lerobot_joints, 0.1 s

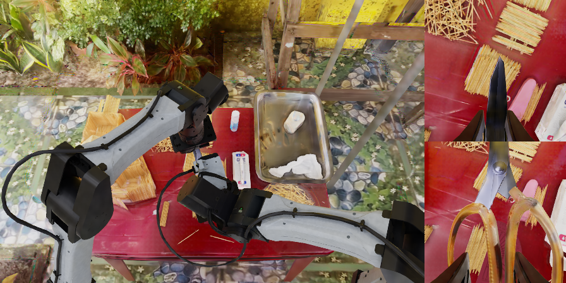R joints 66 96 64 -27 27 38, 234 23 112, 59 23 -77, 35 -94 -1, 36. L joints -37 118 103 -66 -7 -55, 357 62 114, 19 0 -98, 31 -95 6, 18. Camera -52 14 856, 49 0 -87, 0 -100 0
{"right_j1.pos": 65.6, "right_j2.pos": 96.2, "right_j3.pos": 63.6, "right_j4.pos": -27.0, "right_j5.pos": 26.5, "right_j6.pos": 38.3, "right_grip.pos": 36, "left_j1.pos": -37.4, "left_j2.pos": 118.1, "left_j3.pos": 103.4, "left_j4.pos": -66.2, "left_j5.pos": -6.6, "left_j6.pos": -55.2, "left_grip.pos": 18}

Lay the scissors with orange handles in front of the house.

{"right_j1.pos": 65.6, "right_j2.pos": 96.5, "right_j3.pos": 63.8, "right_j4.pos": -29.3, "right_j5.pos": 26.0, "right_j6.pos": 38.6, "right_grip.pos": 37, "left_j1.pos": -37.4, "left_j2.pos": 117.5, "left_j3.pos": 103.7, "left_j4.pos": -67.7, "left_j5.pos": -5.1, "left_j6.pos": -55.4, "left_grip.pos": 0}
